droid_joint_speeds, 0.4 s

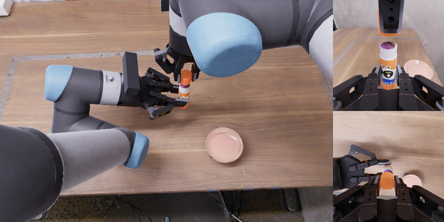R joints -173 -86 99 -104 -90 3, 490 -51 262, 0 0 -100, 7 -100 0, 25. L joints -204 -59 123 -201 -144 36, 492 -40 167, 6 -92 -39, -100 -7 1, 25. Camera 155 5 752, 45 -2 -89, -5 -100 -1

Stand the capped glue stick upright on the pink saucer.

[0.00, 0.02, 0.06, -0.08, 0.00, 0.00, 1.00, 0.00, 0.00, 0.00, 0.00, 0.00, 0.00, 1.00]
